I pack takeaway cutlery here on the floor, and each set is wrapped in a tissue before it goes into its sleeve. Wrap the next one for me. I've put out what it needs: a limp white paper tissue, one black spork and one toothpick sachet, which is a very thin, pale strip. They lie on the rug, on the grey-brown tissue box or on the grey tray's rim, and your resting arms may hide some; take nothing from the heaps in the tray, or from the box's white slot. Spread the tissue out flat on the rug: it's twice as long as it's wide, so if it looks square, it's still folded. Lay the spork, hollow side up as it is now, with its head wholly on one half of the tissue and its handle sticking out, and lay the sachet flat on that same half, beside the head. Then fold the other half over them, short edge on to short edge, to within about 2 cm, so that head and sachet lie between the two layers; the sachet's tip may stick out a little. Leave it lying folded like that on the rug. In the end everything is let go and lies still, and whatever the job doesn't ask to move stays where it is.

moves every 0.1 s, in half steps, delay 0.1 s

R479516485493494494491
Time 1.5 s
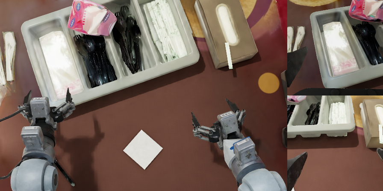C580 R543785295470559575593501537102e600709161 L433784305494557582600500508102e435731153

R457532471484488488491
R451530469484488490494
R450526473486488491490
R449532469484488488491
R450528473486488489494
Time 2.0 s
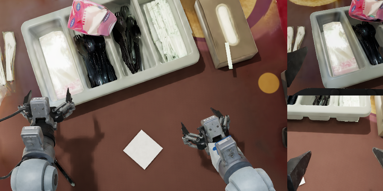C580 R534793288470571563589498545090e599713165 L433784305494557582600500508102e435731153

R448528473486488491490e505530536
R447534469484486488491e502536541
R451534469486486489493
R451534471486488491490
R448538467482488488492e638522760
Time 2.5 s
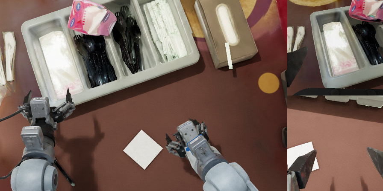C580 R522801281470581550584497554077e601720177 L433784305494557582600500508102e435731153

R459542463483482482494e604518757
R460548457480478479490e542518727
R456544466484478480491
R452530478488484487493
R452532474488486487490
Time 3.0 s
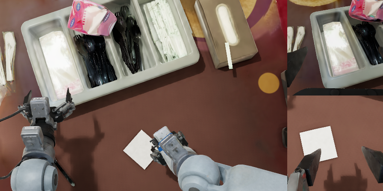C580 R510811272476591532577498564063e614725223 L433784305494557582600500508102e435731153

R454536474486486487491e449516616
R455532478486486489494e445512605
R478520496493492492500
R483516494497494493491
R482520486493494492491e469504542
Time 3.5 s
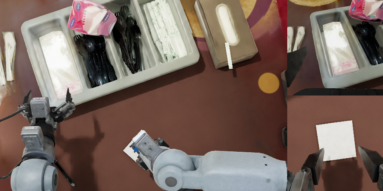C580 R501817266481596520571499571053e603729244 L433784305494557582600500508102e435731153

R479518485493494494493e467500550
R486514499497494495500
R489512496497496495500
R491510494496496497500
R491510494496496497500e478488546
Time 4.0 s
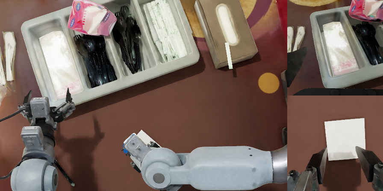C580 R496821262484598514567500574046e596730252 L433784305494557582600500508102e435731153

R493510494497498495500e476484558
R491508502499496496500
R494506501
R498504500e491492525
Re494490521
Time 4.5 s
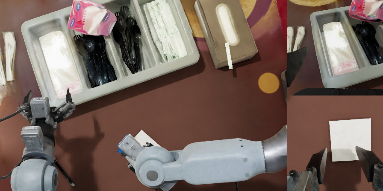C580 R494823260486598511566501575046e592729259 L433784305494557582600500508102e435731153

R501502504
hold
hold
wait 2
R493520496500500500481
R485536493500500500481
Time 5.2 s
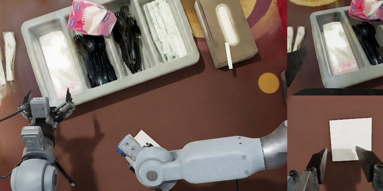C580 R494823261486598511566501575043e591728262 L433784305494557582600500508102e435731153

R488542489498500498486e468500524
R494536491e468492534
R496526499
R500522500
R500520498e484488525
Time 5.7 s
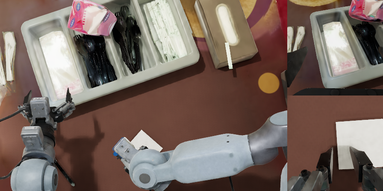C580 R491831259486598511566501575027e585728265 L433784305494557582600500508102e435731153

R502518498e481484531
R502516502
R502516502
R502516500
R502510500e487488522
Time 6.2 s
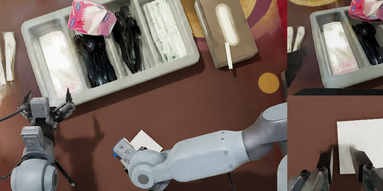C580 R491835259486598511566501575027e582727269 L433784305494557582600500508102e435731153

R502506498e489488522
hold
hold
hold
hold
R500500500500500500473
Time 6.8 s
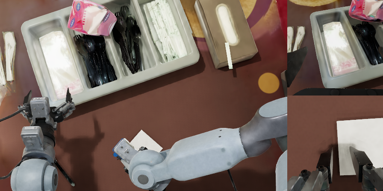C580 R491836259487599511566501575027e580725271 L433784305494557582600500508102e435731153

R500500500500500500473
R500500500500500500482
R500500500500500500492
R500500500500500500492
R500500500500500500492
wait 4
R507474508
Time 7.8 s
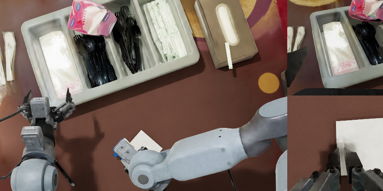C580 R491836259487599511566501575008e581725272 L433784305494557582600500508102e435731153

R513448515
R514430521
R510428519
R504454511e513472525
R497482504e500484518
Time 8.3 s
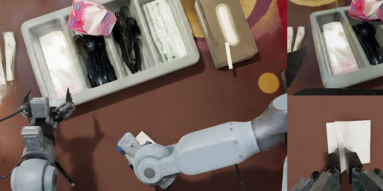C580 R494825262487599511566501575008e586721275 L433784305494557582600500508102e435731153

hold
R499498496
R498498498
R498498498
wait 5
R517468518
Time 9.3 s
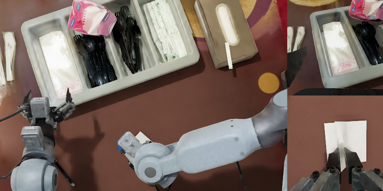C580 R494823263487599511566501575008e587718277 L433784305494557582600500508102e435731153

R531436535
R543428560
R547436567e554424534
R546484563502504502492e537438528
R538520553504506501493
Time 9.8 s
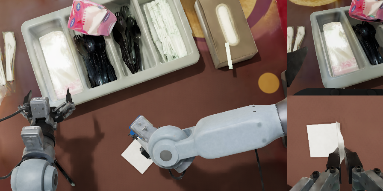C580 R503811273486598510566502575008e596708281 L433784305494557582600500508102e435731153

R537538538500506498493
R525526526
R520524523e492482517
R515526515e488482520
R518526520
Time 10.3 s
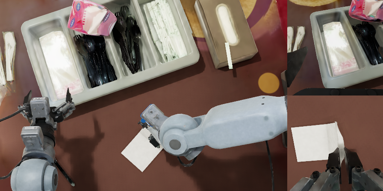C580 R509817279485598511569502573008e599702283 L433784305494557582600500508102e435731153

R515520517
R511516515
R510514512e489490512
R512516511e489488514
R510514512
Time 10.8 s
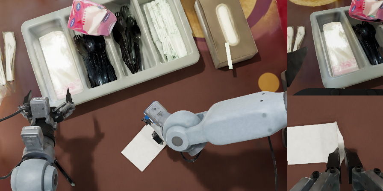C580 R511821282486598511569502573008e598701285 L433784305494557582600500508102e435731153

R510514512
R506510509
R505506507
R502502502e492496507
Re492496507
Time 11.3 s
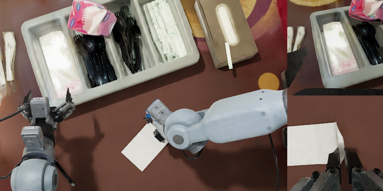C580 R512823283486598511569502573008e597700286 L433784305494557582600500508102e435731153

hold
hold
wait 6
R517508518
R532518533
R547524547
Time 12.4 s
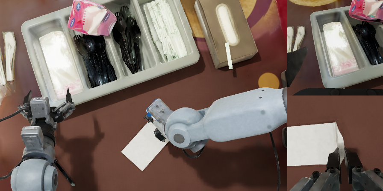C580 R513824285485598511568502573008e597699287 L433784305494557582600500508102e435731153

R546526544
R529516528
R524518523
R520520521e494492509
R528524524e494492509
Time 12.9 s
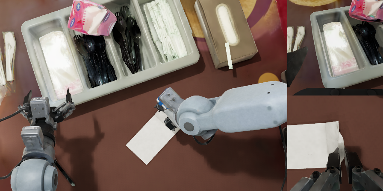C580 R521829292486598511569502573008e600696287 L433784305494557582600500508102e435731153

R517514516
R510514510
R505516507
R507518506
R507516504
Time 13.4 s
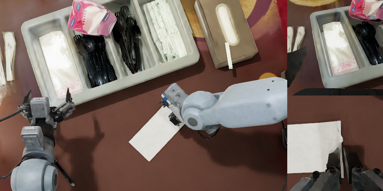C580 R524833296486598511569501573008e599696288 L433784305494557582600500508102e435731153

R505514503
R505514503
R505516503
R506512501e489498506
R504506501e491496506
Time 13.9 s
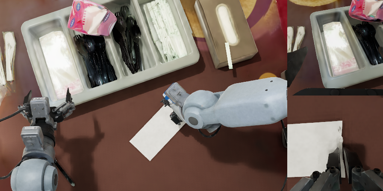C580 R525837297486598511569501573008e598697288 L433784305494557582600500508102e435731153

hold
hold
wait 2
R500500498500500500514
R500500498500500500513
R500500500500500500511
